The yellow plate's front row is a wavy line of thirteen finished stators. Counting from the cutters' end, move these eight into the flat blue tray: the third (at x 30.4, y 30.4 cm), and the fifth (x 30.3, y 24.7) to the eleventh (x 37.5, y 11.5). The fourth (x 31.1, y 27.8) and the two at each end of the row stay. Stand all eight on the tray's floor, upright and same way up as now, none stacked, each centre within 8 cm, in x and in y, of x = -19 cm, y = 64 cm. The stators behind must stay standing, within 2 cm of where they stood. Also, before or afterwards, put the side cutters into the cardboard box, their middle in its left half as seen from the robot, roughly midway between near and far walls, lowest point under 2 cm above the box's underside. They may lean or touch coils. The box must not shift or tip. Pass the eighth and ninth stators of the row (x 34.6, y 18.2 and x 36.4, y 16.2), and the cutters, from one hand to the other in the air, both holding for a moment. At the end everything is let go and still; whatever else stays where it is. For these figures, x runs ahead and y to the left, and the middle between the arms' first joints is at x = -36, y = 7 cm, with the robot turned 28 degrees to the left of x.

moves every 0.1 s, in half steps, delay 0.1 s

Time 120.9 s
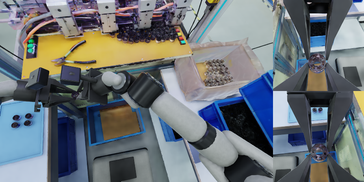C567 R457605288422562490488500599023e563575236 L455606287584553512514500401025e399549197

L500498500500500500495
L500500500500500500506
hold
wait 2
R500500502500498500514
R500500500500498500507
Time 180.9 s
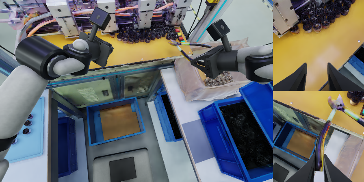C567 R555592320459577549579503561012e598557218 L480596333535563570588504453030e430567224

R561502510495518495490 L516514521507490495500
R584502516495524493490 L522518525507488493500
R557498513497516493490 L517514516505492495500
R551502510497516495490 L515512517505492495500e535526499
R563500512495518495490 L512512525507490495500e543528500
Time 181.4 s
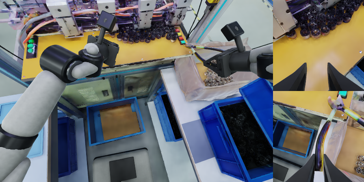C567 R568594322469581550587503549012e598556218 L483599337531558575591503459030e436571225

R577504513493522495490 L522520523507490493500
R551498510497514495490 L522516514503496494500
R541496510499512494490 L512512514503494494500
R539500509497512493490 L505506517505494497500
R545500511497512495490 L505508515505494497500
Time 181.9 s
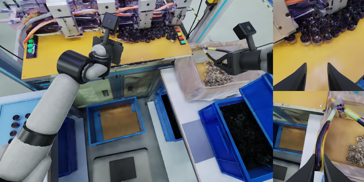C567 R581596323477584550593503538012e598555219 L486602342529554580594501465030e443575225

R535496509499510496490 L504510511505496497500e527516497
R525496507500508498490 L502508511503496496500e525516495
R519496506500506498490 L507510505501498496500
R517498505 L511504504
R517496505501504496490 L507502505502498498500
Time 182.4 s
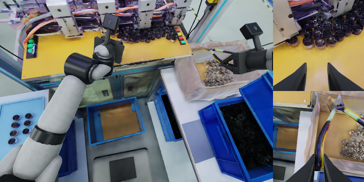C567 R587597324482585549595502531013e598553221 L486603345526551582595501469030e448577226

R515496505498504498490 L505506505
R515494505500504498490e503484505 L505504505
R515494505500504498490 L501504504502498498500e517510495
R511494504 L499502504e517512495
R509492506 L504506499
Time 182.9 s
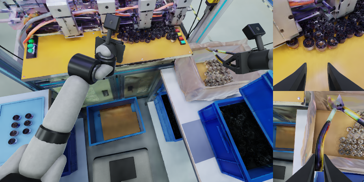C567 R590598324484586548596502529013e598552221 L486604346524550583596502471030e450577226

R505490507 L506500499
R505492507 L504496501
R505492507 L504496501
R505492505
R504494503
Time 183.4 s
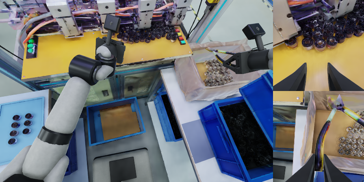C567 R590598325484586548596502529013e598551222 L487604346525550583596501471030e451578225

R502496502
R502498502
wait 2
R503516507496502497490 L503504507
R504536511493502497490 L508508514500498500500
R501550515490500498490 L509510516
R495556513490498500490 L509508516
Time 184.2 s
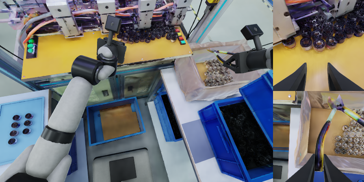C567 R593601326489588546596498527013e597550224 L488606347525550583596500471030e453578226

R497552518490500500490 L506502520502498500500
R494552519490500500490 L508500520
R490550519491498502490 L508502520500498500500
R488550518491498502490 L508502520e528486515
R489554514492498500490 L510500520e528486513
